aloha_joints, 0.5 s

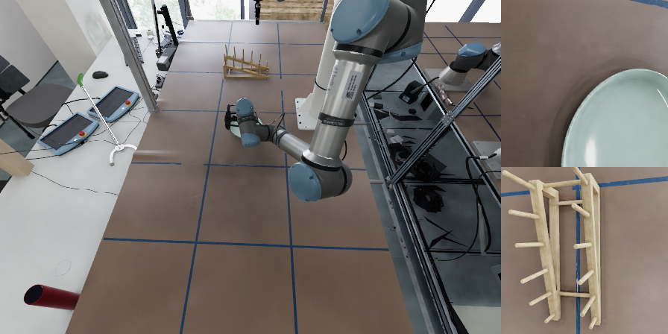R joints 71 -102 130 -88 142 37, 371 -511 292, 0 24 -97, -1 -97 -24, 32. L joints -36 -108 -93 -137 -123 -76, 415 208 64, -1 -42 -91, -1 -91 42, 26. Camera 369 1106 1013, 2 -57 -82, -100 -3 0
[-0.633, -1.879, -1.618, -2.388, -2.155, -1.323, 0.30, 1.231, -1.774, 2.272, -1.540, 2.478, 0.638, 0.37]

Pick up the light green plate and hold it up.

[-0.635, -1.870, -1.520, -2.546, -2.162, -1.353, 0.30, 1.230, -1.773, 2.273, -1.539, 2.477, 0.638, 0.37]
